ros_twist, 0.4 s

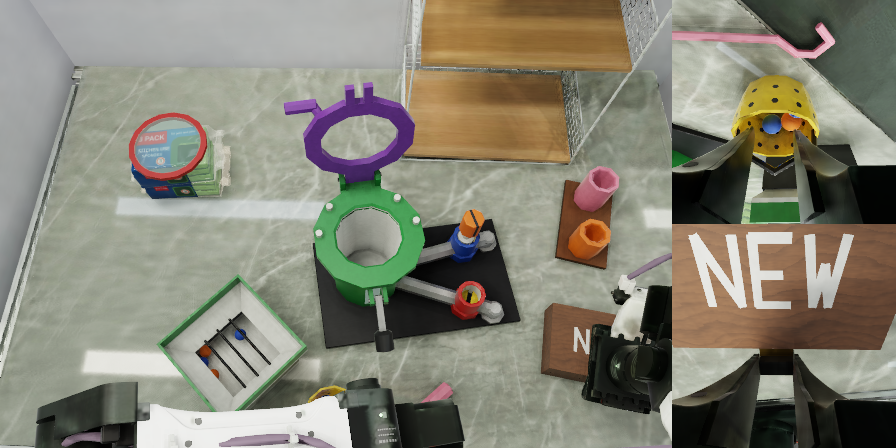R 150 -345 42, 24 -4 -97, -17 -99 0, 26. L 84 10 66, 1 1 -100, -69 72 0, 31. Camera 6 -4 869, 43 5 -90, 5 -100 -3

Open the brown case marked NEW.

right_twist: {linear: {x: 0.001, y: 0.002, z: 0.060}, angular: {x: 0.02, y: 0.07, z: 0.00}}
right_gripper: {position: 0.024}
left_twist: {linear: {x: 0.000, y: 0.000, z: 0.000}, angular: {x: 0.00, y: 0.00, z: 0.00}}
left_gripper: {position: 0.030}
